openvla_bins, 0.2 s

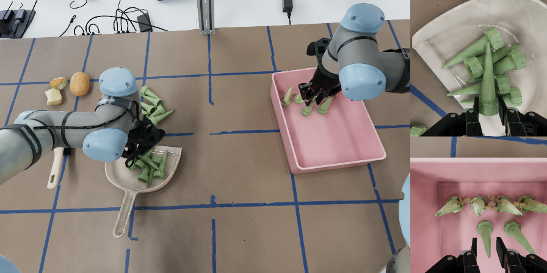R 336 -111 823, 3 42 91, 99 -12 2, 32. L -205 48 821, -7 53 85, -64 63 -44, 31. Camera 797, -5 -41 -91

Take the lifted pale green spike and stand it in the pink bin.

124 118 105 128 126 129 93 135 119 115 129 132 121 0
